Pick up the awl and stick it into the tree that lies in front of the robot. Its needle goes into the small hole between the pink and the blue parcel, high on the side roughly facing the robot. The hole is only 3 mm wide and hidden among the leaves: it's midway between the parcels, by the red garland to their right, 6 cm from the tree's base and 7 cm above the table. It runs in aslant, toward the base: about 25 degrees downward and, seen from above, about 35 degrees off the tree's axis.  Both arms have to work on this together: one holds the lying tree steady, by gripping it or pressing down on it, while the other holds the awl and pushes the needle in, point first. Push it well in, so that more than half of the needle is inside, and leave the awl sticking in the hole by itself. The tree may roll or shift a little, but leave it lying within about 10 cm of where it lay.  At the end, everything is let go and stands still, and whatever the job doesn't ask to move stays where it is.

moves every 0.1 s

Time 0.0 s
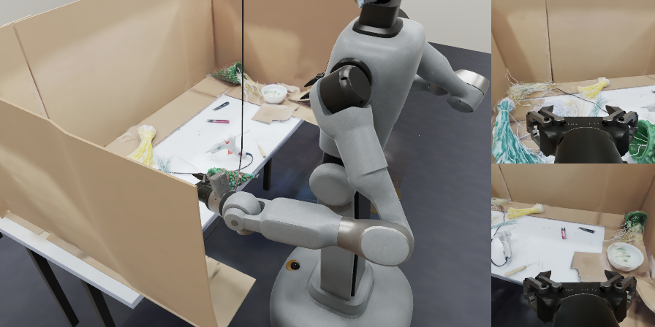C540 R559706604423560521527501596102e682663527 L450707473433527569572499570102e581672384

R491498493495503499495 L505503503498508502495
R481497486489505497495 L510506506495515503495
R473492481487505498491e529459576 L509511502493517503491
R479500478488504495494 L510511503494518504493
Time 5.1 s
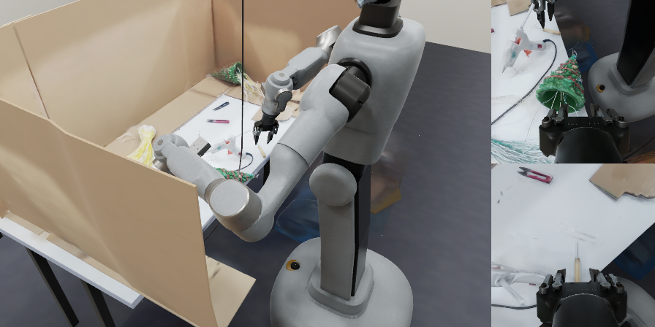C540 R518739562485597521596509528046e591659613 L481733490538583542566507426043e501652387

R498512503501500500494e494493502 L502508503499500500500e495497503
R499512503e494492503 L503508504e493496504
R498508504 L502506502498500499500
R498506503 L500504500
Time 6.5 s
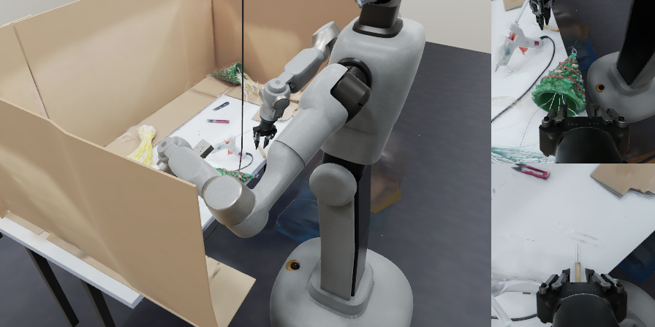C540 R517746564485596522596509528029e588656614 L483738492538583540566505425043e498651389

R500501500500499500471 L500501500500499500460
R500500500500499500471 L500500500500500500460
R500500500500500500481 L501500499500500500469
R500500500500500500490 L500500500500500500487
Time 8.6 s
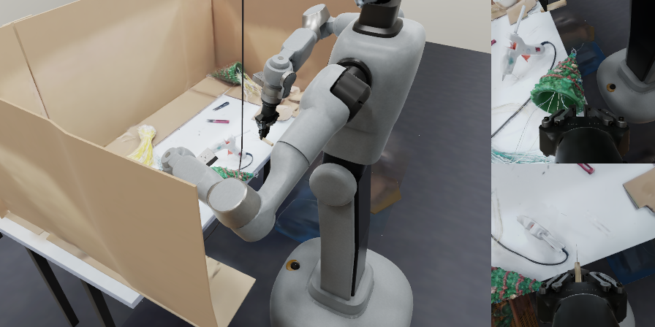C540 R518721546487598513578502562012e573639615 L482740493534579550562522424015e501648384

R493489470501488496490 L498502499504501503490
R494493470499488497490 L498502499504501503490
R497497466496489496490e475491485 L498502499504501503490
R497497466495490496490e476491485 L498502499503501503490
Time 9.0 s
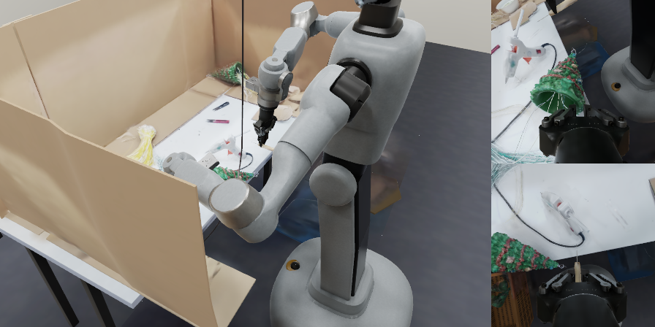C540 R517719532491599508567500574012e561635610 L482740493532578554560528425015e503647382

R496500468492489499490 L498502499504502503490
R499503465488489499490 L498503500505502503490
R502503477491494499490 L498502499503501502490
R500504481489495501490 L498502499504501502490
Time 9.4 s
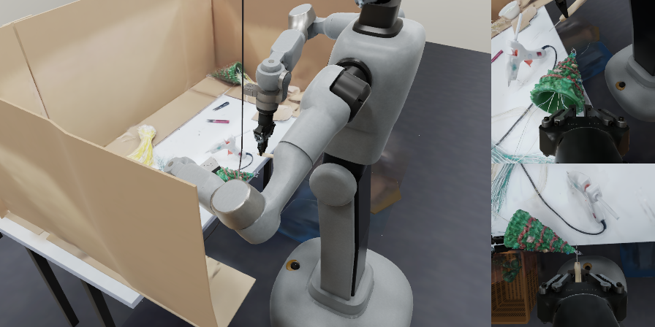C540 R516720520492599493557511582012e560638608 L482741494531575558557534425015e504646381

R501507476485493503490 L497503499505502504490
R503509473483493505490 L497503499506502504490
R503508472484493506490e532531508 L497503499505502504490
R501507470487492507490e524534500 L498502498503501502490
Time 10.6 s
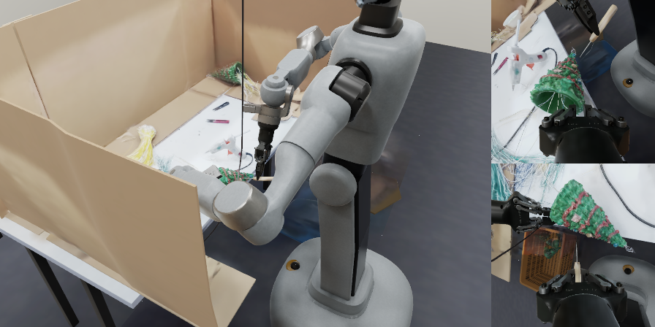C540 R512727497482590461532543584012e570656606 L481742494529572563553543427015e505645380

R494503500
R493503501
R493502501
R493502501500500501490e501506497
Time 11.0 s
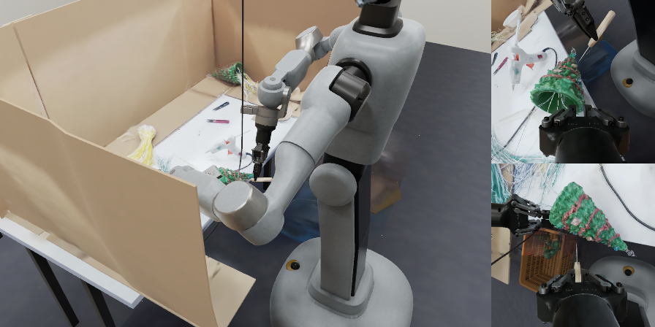C540 R510729497482590461532543584012e569657605 L481742493529572563553543427015e505645380

R493502501e502507497
R496501500
R497500500
hold
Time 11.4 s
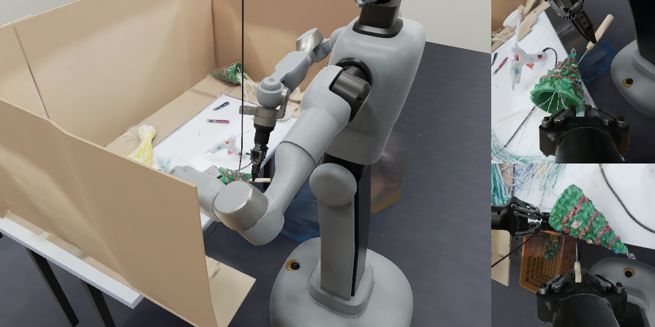C540 R508729497481590461532543584012e570658605 L481742493529572563553543427015e505645380

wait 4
R497499500501500502490
R495499501501500503490
R496498500
R497499500
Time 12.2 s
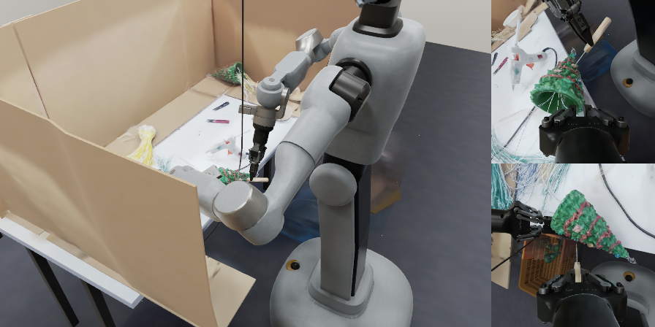C540 R506729498479590462531543585012e570658605 L481742493529572563553543427015e505645380

R496500500
R497500500
hold
hold
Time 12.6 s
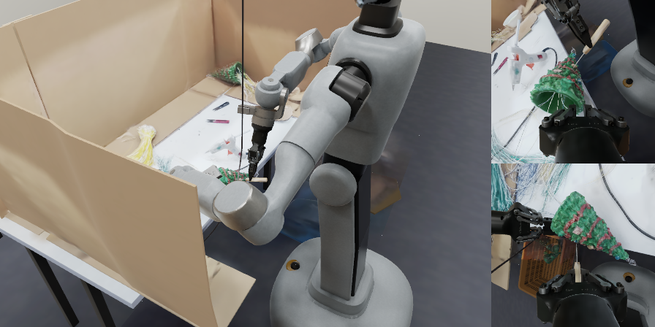C540 R506729498479590462531543585012e569658604 L481742493529572563553543427015e505645380

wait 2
R499500500
R498500500
R498500500
R498500500
R497500500
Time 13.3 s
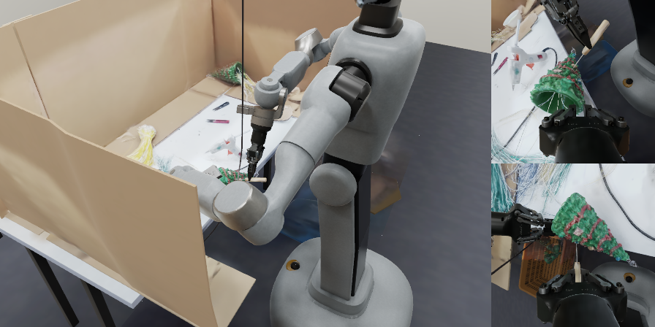C540 R505729498479590462531543585012e569658604 L481742493529572563553543427015e505645380

R497500501
R498500501
hold
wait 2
R497501500
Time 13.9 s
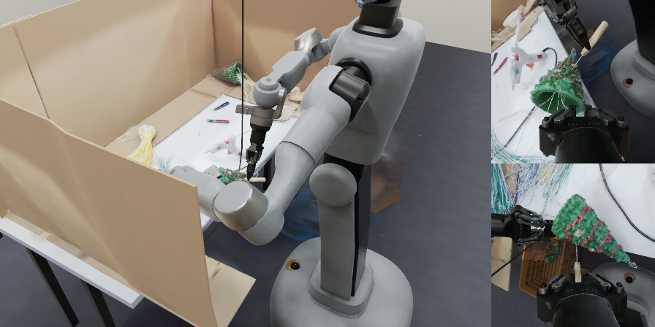C540 R504729498479590462531543585012e568658604 L481742493529572563553543427015e505645380

R494502501
R491502502
R489502502
R489501502
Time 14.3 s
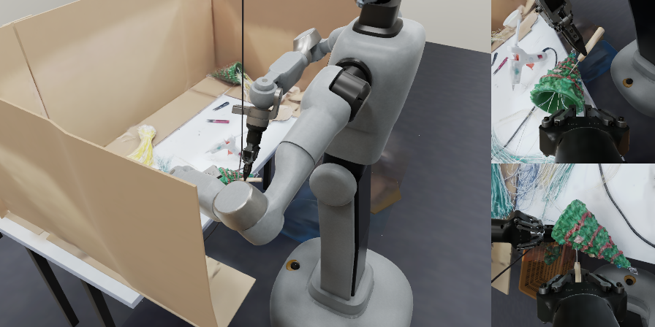C540 R501730499479590462531543585012e567657604 L481742493529572563553543427015e505645380

R491501502
R492501502
R495501501
R495501501
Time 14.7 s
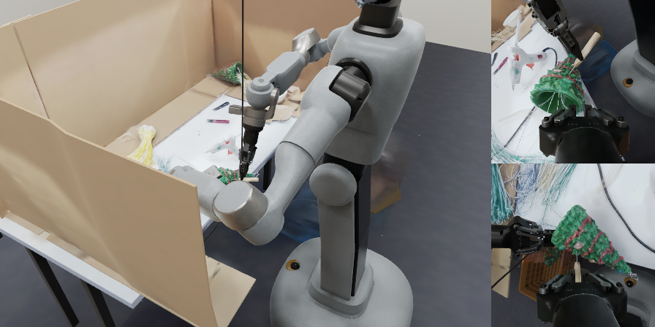C540 R498730499479590462531543585012e566657603 L481742493529572563553543427015e505645380

R494501501
R493501501
R495500501
R497500500e502504498
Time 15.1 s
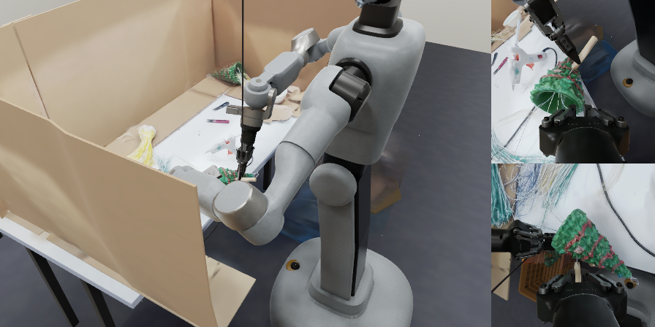C540 R496731500479590462531543585012e566657603 L481742493529572563553543427015e505645380

Re502505498
hold
hold
hold
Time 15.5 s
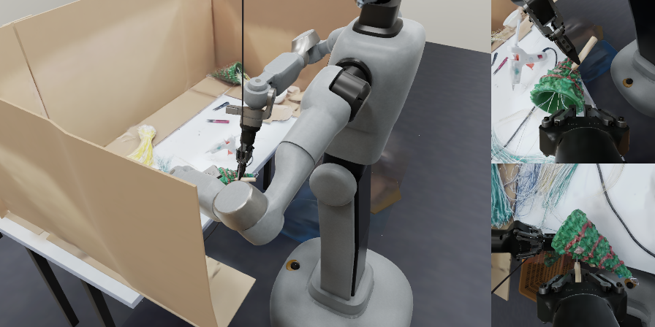C540 R496731500479590462531543585012e566658602 L481742493529572563553543427015e505645380

R500500500500500501518
R500500500500500501518
R501500499500500500515
R501501500500500500505
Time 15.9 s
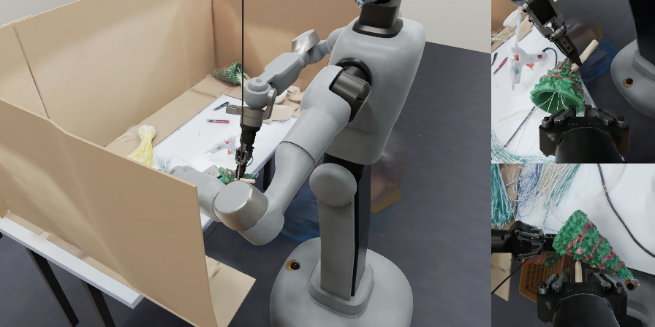C540 R496730500478590462531543585027e566658602 L481742493529572563553543427015e505645380

hold
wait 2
R502491504500500500507 L500500500500500500521
R504483508500500500507 L500500500500500500521
R504476510500500501509 L499499500500500500522
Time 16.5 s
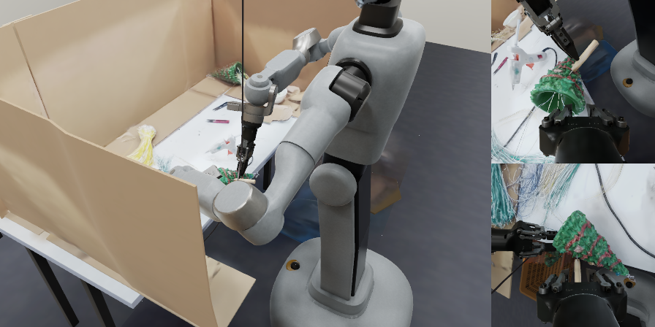C540 R497727502478590462531543585034e567657604 L481742493529572563553543427031e505644380

R504474511500500501506 L499499499500500500510
R505473511500500500507e509496508 L496491494500500500507
R505472512500500500505e509497507 L494484488
R506471510500500500506 L493470486
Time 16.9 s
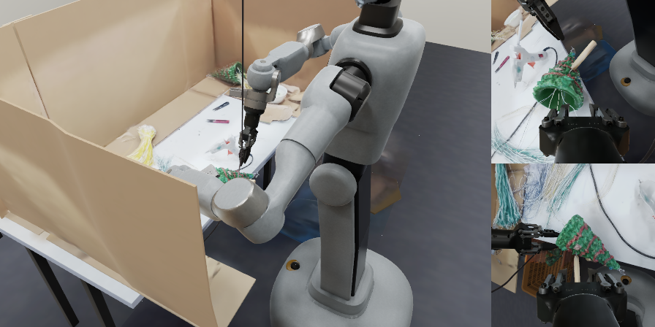C540 R500716506479590462531543585042e570654607 L479738489528573563553542427040e505640378

R506471511 L495460487
R502481507 L497472494
R500493503 L500490500
L504499503
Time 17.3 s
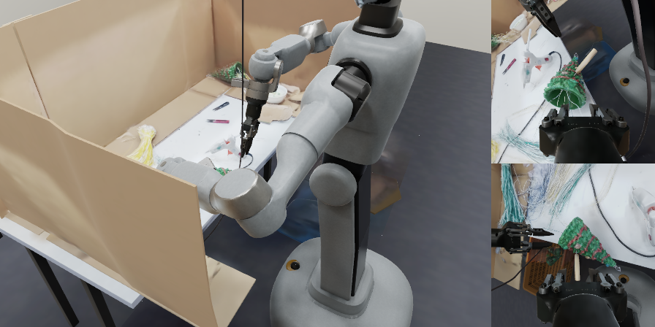C540 R501710508478590462531543585044e571651610 L477730486528573563553543427041e505633375

L503499502
L502499502
L502499502
L502499502
L502499501
hold
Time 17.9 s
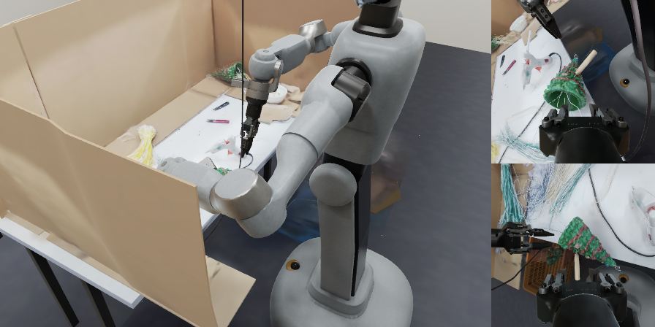C540 R501710508478590462531543585044e571651610 L478729487529572563553543427041e505633375

hold
hold
hold
hold
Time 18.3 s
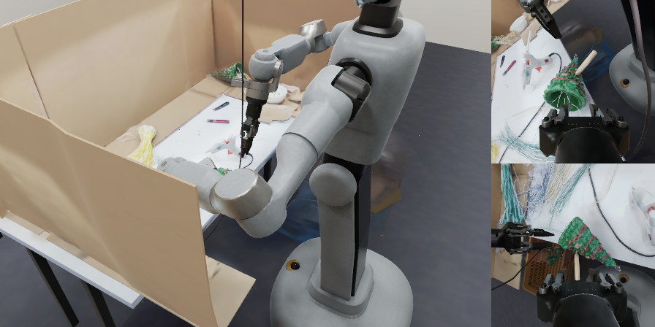C540 R501710508478590462531543585044e571651610 L478729487529572563553543427041e505633375

hold
hold
hold
hold
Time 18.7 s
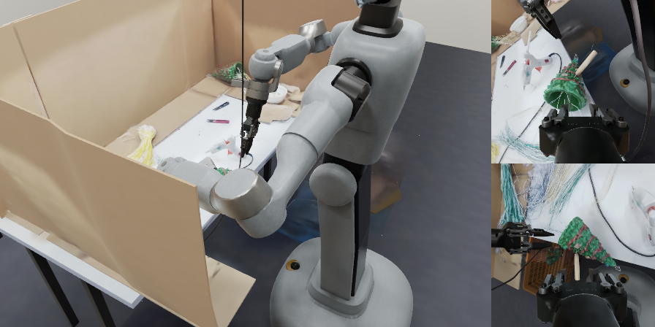C540 R501710508478590462531543585044e571651610 L478729487529572563553543427041e505633375

hold
hold
hold
hold
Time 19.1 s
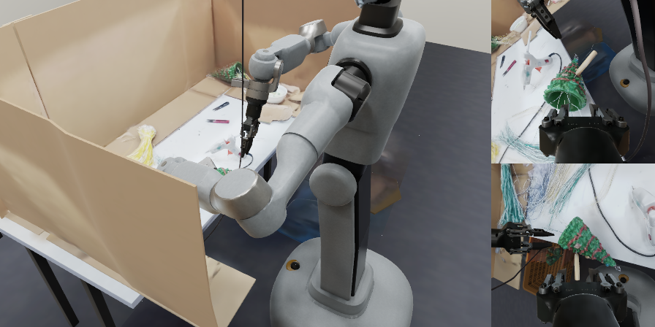C540 R501710508478590462531543585044e571651610 L478729487529572563553543427041e505633375

done
